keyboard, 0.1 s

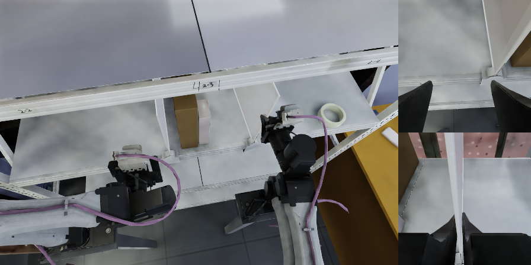R 204 637 372, -21 6 97, 98 3 21, 5. L -174 665 233, -12 32 94, 99 0 13, 74. Camera 808, 0 90 44, 100 0 0

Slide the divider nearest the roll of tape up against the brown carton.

R> a7 f3 s1 k1 x5 L> x1
